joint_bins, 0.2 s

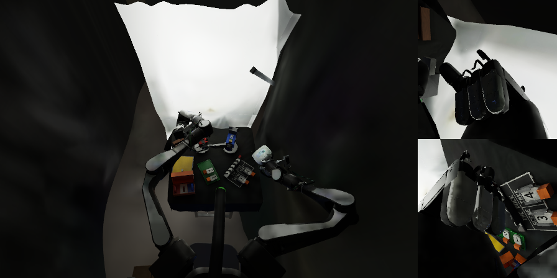R joints -35 -39 45 -127 -17 44, 424 -270 91, 0 1 -100, -92 -40 0, 97, tips 26 133 65, 32 7 74, 21 72 4, 37 72 -9, 51 70 -22. L joints -1 -98 100 69 75 6, 577 163 182, -3 -1 -100, 93 36 -3, 19, tips 28 -95 80, 26 -49 82, 14 -73 20, 29 -74 7, 44 -78 -6. Camera -118 18 1182, 54 2 -84, 1 -100 -1

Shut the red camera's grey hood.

128 128 128 128 128 128 255 128 128 128 128 128 128 128 128 128 128 128 128 128 128 128 130 132 123 128 128 126 65 128 128 128 128 128 128 128 128 128 128 128 128 128 128 128
